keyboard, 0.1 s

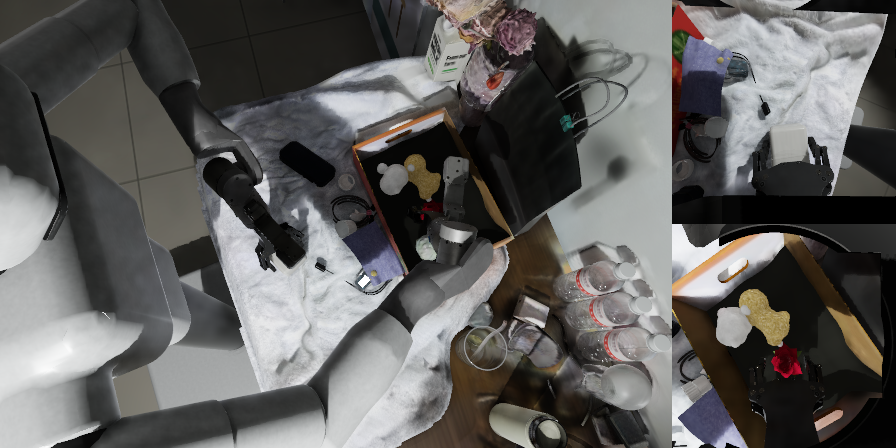R 209 909 308, 7 85 53, 99 0 -13, 71. L -110 923 215, 30 90 -32, -73 0 -69, 72. Camera 969, 0 96 30, 100 0 0

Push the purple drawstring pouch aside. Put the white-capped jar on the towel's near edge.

R> a1 r13 s4 L> a2 r11 w3
